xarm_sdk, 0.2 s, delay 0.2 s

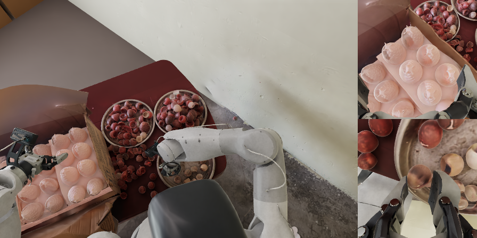R 300 42 59, -16 10 -98, 61 -78 -18, 29. L 360 439 342, 75 -30 -58, -39 -92 -2, 126. Camera 43 17 1169, 42 -3 -91, -9 -100 -1
right.set_servo_cartesian([300.0, 42.0, 58.6, -169.8, 3.3, 38.6])
right.set_gripper_position(196)
left.set_servo_cartesian([359.5, 438.7, 341.6, -178.3, -54.2, -24.0])
left.set_gripper_position(850)

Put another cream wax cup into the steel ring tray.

right.set_servo_cartesian([297.7, 41.9, 45.4, -170.1, 3.5, 39.9])
right.set_gripper_position(0)
